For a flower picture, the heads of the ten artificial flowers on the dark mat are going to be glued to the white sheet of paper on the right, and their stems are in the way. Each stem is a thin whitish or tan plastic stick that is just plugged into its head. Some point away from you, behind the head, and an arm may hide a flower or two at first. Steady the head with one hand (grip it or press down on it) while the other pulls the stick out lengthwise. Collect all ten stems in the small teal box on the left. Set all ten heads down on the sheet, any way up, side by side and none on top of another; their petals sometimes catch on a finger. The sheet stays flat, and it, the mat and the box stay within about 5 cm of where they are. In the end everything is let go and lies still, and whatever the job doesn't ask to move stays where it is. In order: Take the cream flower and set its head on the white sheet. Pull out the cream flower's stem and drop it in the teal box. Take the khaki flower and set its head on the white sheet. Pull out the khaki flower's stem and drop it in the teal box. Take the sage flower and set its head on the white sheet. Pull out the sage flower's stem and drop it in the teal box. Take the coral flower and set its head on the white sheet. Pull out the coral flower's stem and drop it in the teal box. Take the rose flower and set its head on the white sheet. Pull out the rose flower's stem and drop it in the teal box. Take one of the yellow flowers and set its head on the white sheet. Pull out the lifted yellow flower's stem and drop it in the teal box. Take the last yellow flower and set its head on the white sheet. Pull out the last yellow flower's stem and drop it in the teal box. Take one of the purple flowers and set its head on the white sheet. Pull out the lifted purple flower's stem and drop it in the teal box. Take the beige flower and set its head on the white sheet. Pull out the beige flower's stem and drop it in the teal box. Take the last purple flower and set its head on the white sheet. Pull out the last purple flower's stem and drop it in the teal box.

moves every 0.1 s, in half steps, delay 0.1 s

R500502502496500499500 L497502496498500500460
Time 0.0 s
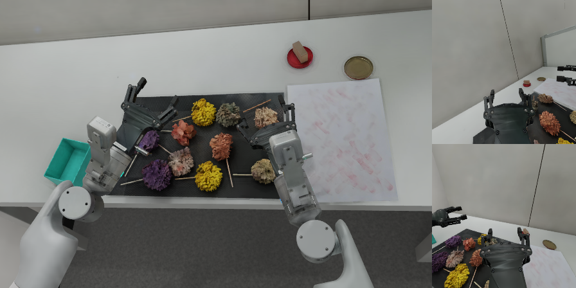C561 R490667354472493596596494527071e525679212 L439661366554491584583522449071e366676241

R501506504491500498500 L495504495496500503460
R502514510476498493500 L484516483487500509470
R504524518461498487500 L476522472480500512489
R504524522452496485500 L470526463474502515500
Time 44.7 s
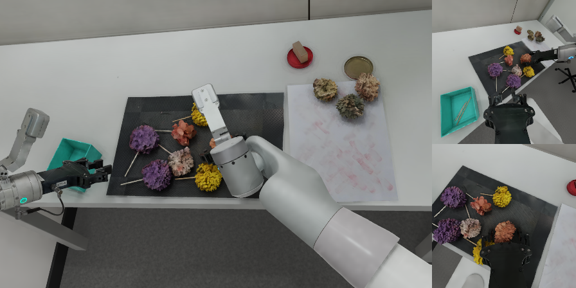C561 R465704354476579556592499540070e539646262 L404684337557566548578474443027e323614242

hold
R500500500500498500460
R500500500500498500460
R502500500500500500460 L504500499
R502500502500500500460 L508500498502498498500
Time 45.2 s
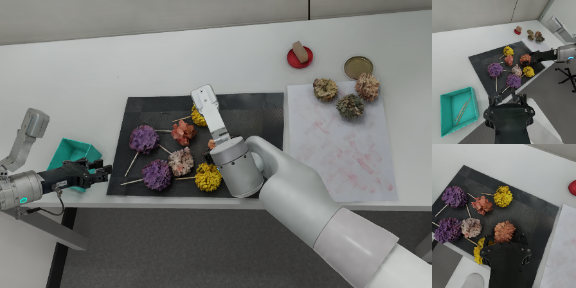C561 R464704354476579556591499541053e539646262 L404684337557566549578474443027e323614242

R502492502500500500460 L523500493504494489500
R502486500500500500460 L536502487505490483500
R500458502 L543506481506488480500
R498434502 L547506478508488478500
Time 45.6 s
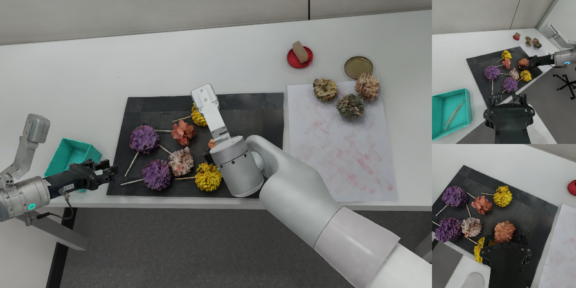C561 R464701353476580555591499541053e539645263 L411683335560558556579469447027e323616242

R493428505501504506490 L548508476506488478500
R491438506500508508490 L551508478506488478500
R476456503496522519490 L551506478507488476500
R456466503494534530490 L548508476506490478500
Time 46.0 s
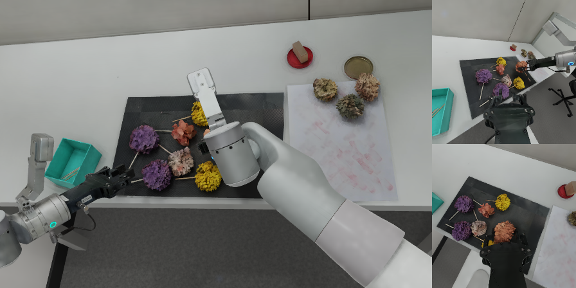C561 R464691354476579556594504535053e539644264 L419683333562545564578460452027e324618243

R444478497491540535490 L548510476506490480500
R442478495489542537490 L549506480506490480500
R444480495491538536490 L543508479504490481500
R448482496493536534490 L539506482505492483500
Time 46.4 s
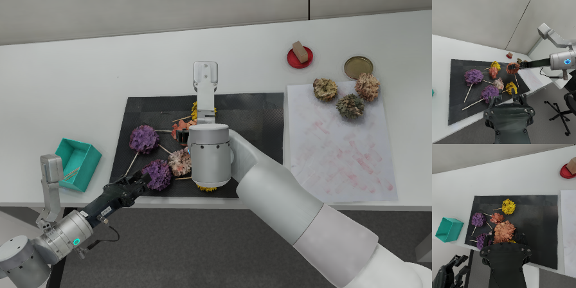C561 R454685354474577558596529505053e531650264 L427683329562532572576452456027e326623248

R465488497494524522490 L528508486502496489500
R477492496496510511490 L515506491
R492496500499504506490 L504504499e501512496
R496500499e505494503 Le501510496
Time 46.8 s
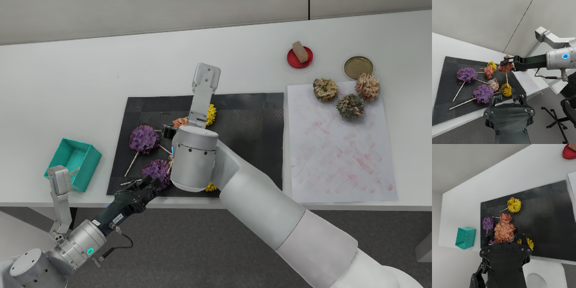C561 R448683353473575560590541489053e526654264 L432683327562526574574448457027e328627251

Re507492503
hold
R498496502
R498496500
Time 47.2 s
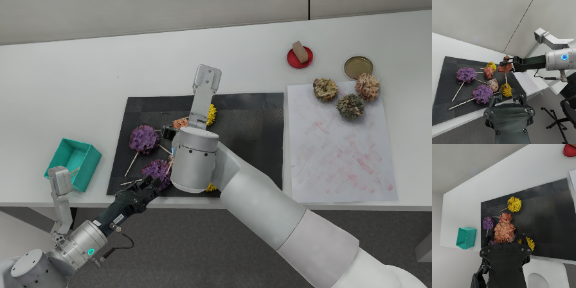C561 R448684353472575560590542489053e527653264 L432684327562526574574448457027e328628251

hold
hold
hold
hold
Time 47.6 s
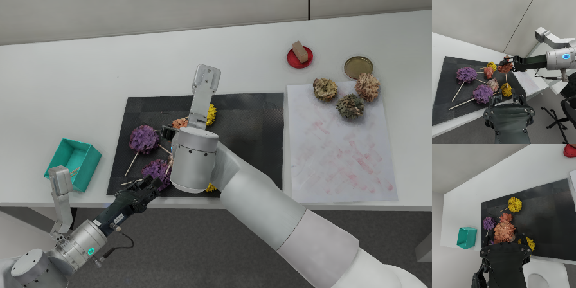C561 R448683353472575560590542489053e527653264 L432684327562527574574448457027e329629251

hold
L505500503500496498500
L509500506500494498500
L517496515500494498500
L521498522498492500500
L526500529
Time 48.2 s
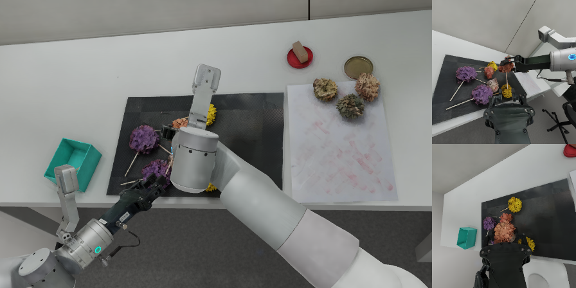C561 R448683353472575560590542489053e527653264 L434685329558528576576447461027e330630254

L530502537
L520502531
L512500520
L504498509
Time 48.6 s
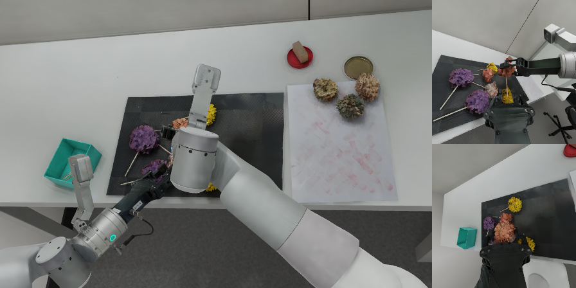C561 R448683353472575560590542489053e527653264 L439686335557529577576447463027e335633259

L503496504
L502494502
L500494502
L500496502
L500496502
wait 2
L500498500502500500472
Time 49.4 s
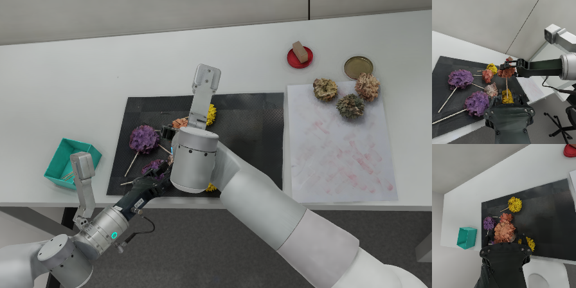C561 R448683353472575560590542489053e527653264 L439686335557528577576447463027e335633260

L500498500502500500472
L500500500500500500484
hold
Re510484508 L495502495
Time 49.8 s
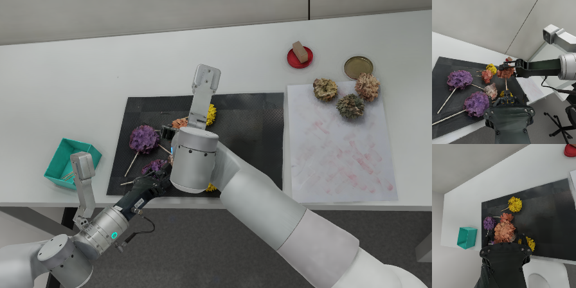C561 R448683353472575560590542489053e527653264 L439686335558528577576447462001e335633259

Re512480510 L493502487
R502498502 L486502470
R504502501 L481506455
R504502501 L483506465
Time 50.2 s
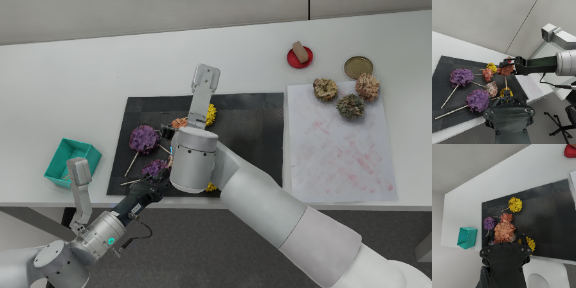C561 R448683353472575560590542490053e528651265 L437686331557528577576448462001e333632257

R504504499 L487504476
R521504504499498496490 L471498496494508511500
R540506508500496492490e531472504 L453498507490516522500
R571506517501496485490e545464499 L424486527488522533500
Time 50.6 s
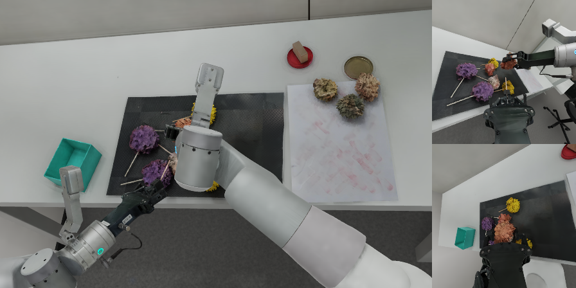C561 R451684354473576559591540490053e530650265 L432688328559534573578450461001e330629252

R594508522502494481490 L409484534485528540500
R603510524502494481490 L393476546487528545500
R605510524502496481490 L387478547485528548500
R605510524502494481490 L381476550483532550500
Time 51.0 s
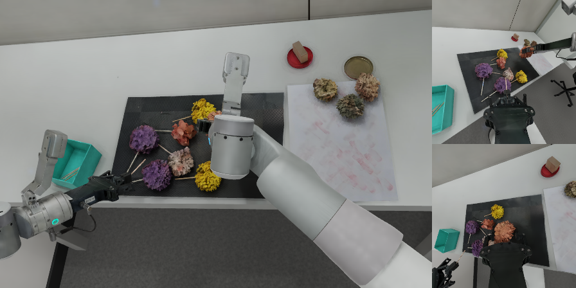C561 R472686358481578560596527496053e540644262 L412687333557564551580471447001e325616246

R605510524500494482490 L378476551482534553500
R607510524500496482490 L382474552482532551500
R605508524502494481490 L387478549481532549500e531478565
R605510524502494481490 L392486542481530547500e538472570
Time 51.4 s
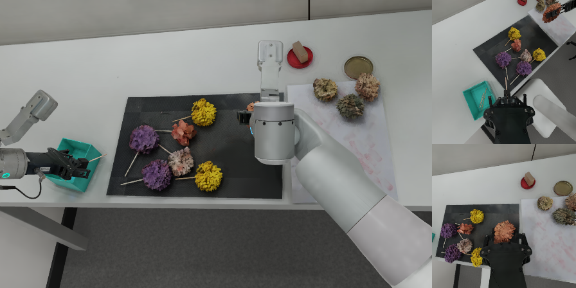C561 R490688363488579560599515501053e547640260 L389685341541587529572489431001e327611252

R605510524502496481490 L402490540482526542500
R590520523501496485490e514492489 L428512529486518533500
R576528524502496487490e507498495 L453530522492512522500
R543546520 L477556509496508511500
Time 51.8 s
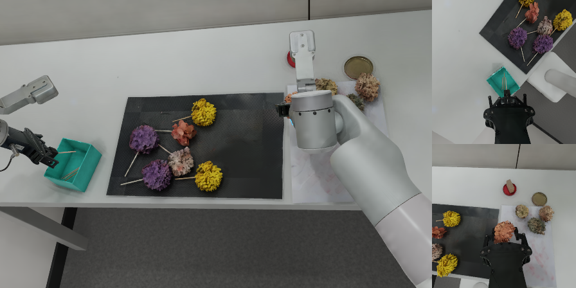C561 R511692369496579561600500506053e550637258 L371687347518598512560499420001e335607264

R518558517 L495568503
R499558515 L501568494
R494552513 L501554496
R496532509 L502534498
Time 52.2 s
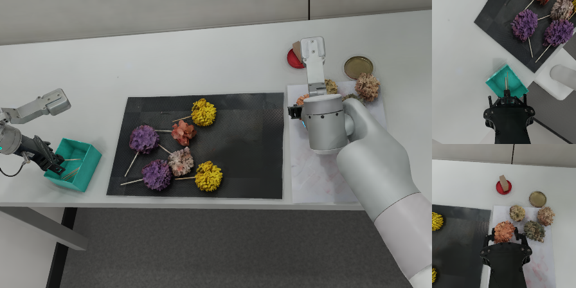C561 R514701372497579561600499505053e549639258 L370697348516598512559500419001e337609267

R495518503 L502520498
R496506503 L502508502
R494502501
R496500501
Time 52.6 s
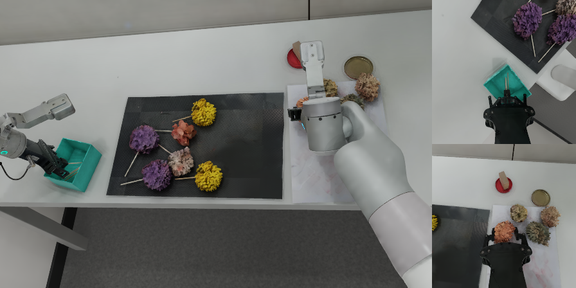C561 R514704372497579561600499505053e547640259 L370701348516598512559500419001e337611267

R496500501
R496500501
R496500501
hold
hold
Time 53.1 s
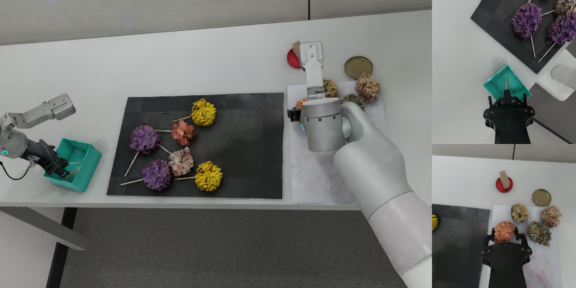C561 R514705372497579561600500506053e547640259 L370701348516598512559500419001e337611268

hold
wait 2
R500500500500500500519 L500498500500500500528
R500500500500500500519 L500498500500500500528
R502492498500500500515 L500492500500500500520
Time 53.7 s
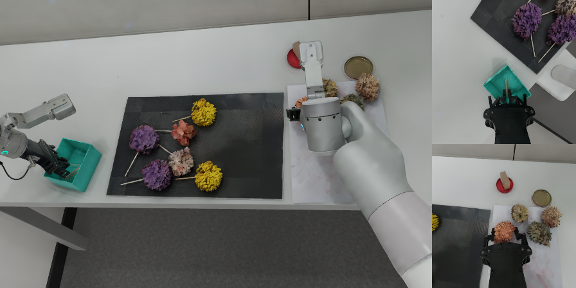C561 R513704372497579561600500506067e547639259 L370701348517598512559500419023e337611268

R501486494 L500486500
R502458487 L500458500
R502436481 L498438498
R495432485 L500436502502498500500
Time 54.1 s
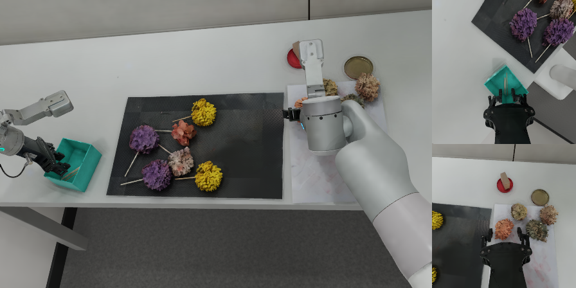C561 R513697370497580560600500506070e549638258 L370694348517598511558499419027e336609267

R487442484 L502448500502500498500
R444462485504494499500 L520468498506508489500
R410476487504492499500 L535484501513514481500
R370490483504488501500 L549494498516518476500
